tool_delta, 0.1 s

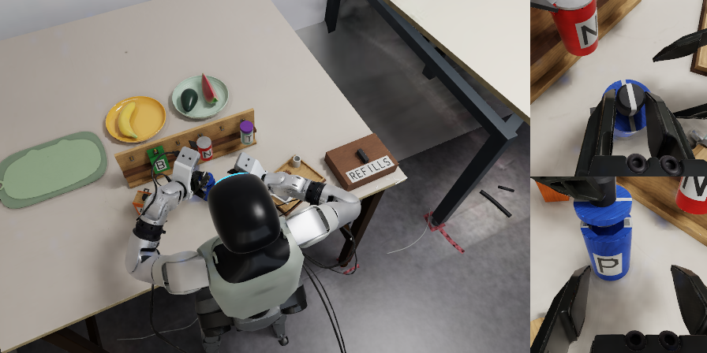R -106 1037 640, -89 37 26, 28 1 96, 63. L -166 993 633, 41 57 71, 87 1 -50, 22. Camera 1104, 0 84 54, 100 -1 0

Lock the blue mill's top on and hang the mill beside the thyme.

R493484520507498497501 L500501501499500500478
